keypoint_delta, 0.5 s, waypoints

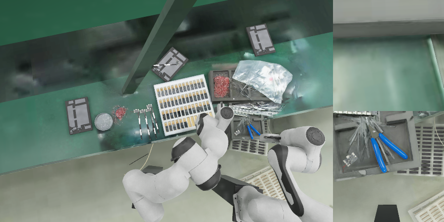R 552 1048 59, 1 100 -1, 99 -1 -12, 78. L 353 1350 206, 12 99 0, -2 0 -100, 52. Camera 1365, 1 98 20, 100 -1 0

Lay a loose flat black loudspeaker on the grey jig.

L503506501506500493506500503
